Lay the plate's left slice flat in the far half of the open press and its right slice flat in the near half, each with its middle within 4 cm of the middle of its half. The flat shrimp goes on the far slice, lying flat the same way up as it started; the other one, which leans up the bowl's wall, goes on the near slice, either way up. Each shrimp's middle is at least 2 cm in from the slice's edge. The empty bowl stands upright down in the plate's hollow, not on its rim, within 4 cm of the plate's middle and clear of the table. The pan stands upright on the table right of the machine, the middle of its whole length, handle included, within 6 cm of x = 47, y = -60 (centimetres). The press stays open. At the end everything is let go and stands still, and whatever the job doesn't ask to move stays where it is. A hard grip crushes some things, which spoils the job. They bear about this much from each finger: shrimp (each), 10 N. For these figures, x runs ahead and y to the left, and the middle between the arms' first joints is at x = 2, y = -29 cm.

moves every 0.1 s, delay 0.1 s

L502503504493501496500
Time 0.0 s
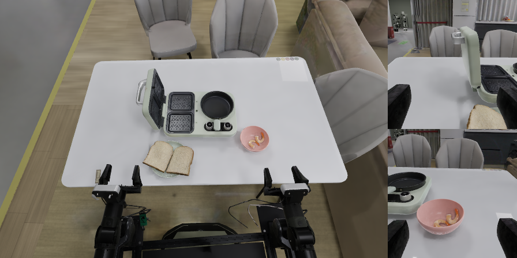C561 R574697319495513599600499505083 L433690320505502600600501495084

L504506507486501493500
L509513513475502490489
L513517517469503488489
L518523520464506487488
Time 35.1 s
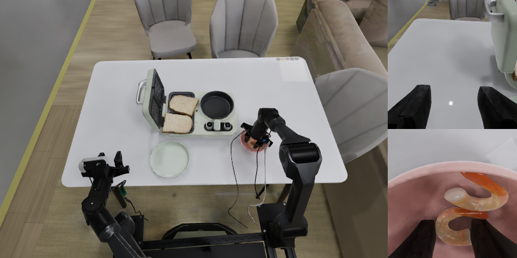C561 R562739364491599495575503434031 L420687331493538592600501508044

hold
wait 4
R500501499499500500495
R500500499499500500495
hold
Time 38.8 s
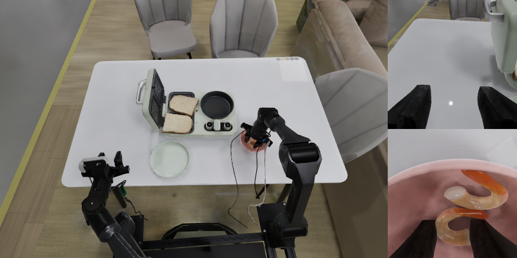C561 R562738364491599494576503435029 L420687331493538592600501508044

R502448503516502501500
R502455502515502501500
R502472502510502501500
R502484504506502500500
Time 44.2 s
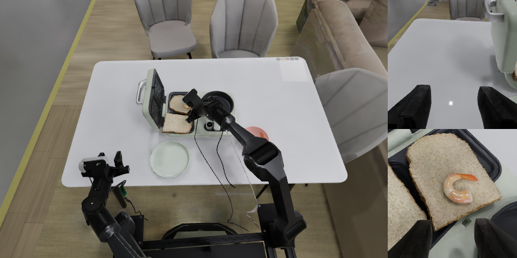C561 R495716397467578553571483569038 L420687331493538592600501508043

R491469505508499506500
R492473504507499505500
R493482503505500504500
R496491502502500502500
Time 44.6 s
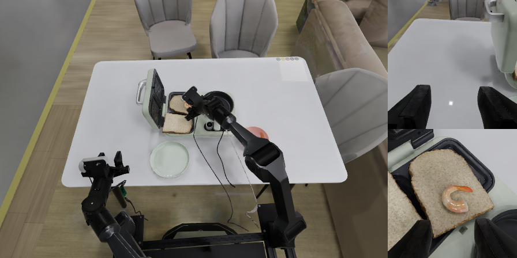C561 R493710398464573557571482568038 L420687331493538592600501508043

R498496501
hold
hold
R501502500
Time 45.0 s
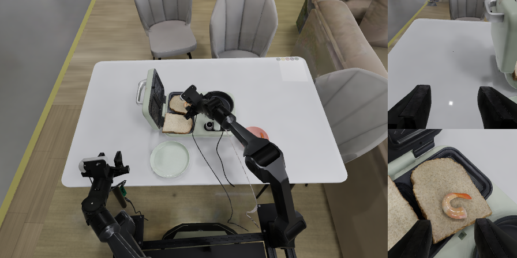C561 R492708399463572559571481568038 L420687331493538592600501508043

R501502500
R501502500
R501502499
R501503499
R500503499
R501502499
R501502499
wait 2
R515500495497502498500
R530499491495505495500
R551497484492509492500
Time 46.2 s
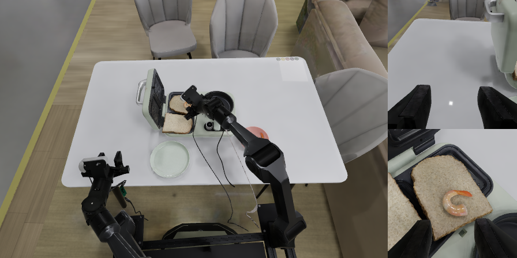C561 R494708398464574557571482568038 L420687331493538592600501508043

R567495482491512490500
R576499479490513488492
R578504477490513487492
R577512475488514486500
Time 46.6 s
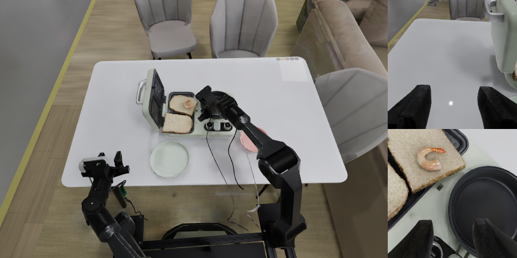C561 R513706391478582553577481561033 L420687331493538592600501508043

R577517473488514486500
R576523471486514486500
R575527470485514485500
R570530470485514485500
